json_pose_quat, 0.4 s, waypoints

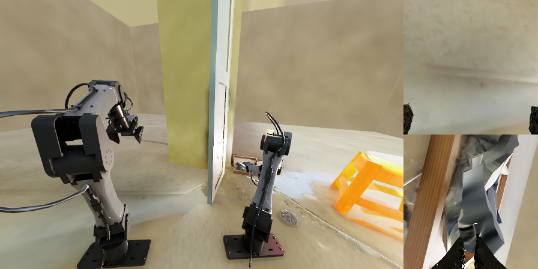R 442 -444 51, 88 14 -46, 45 9 89, 10. L 266 279 309, 47 2 -88, 4 -100 0, 94. Camera -307 -8 511, 96 -8 -28, -7 -100 4
{"right": {"position": [0.442, -0.444, 0.051], "rotation": [0.340, 0.546, 0.656, 0.393], "gripper": 0.010}, "left": {"position": [0.266, 0.279, 0.309], "rotation": [0.007, -0.971, -0.018, -0.240], "gripper": 0.094}}

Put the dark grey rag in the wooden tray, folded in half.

{"right": {"position": [0.444, -0.444, 0.056], "rotation": [0.344, 0.536, 0.662, 0.395], "gripper": 0.033}}
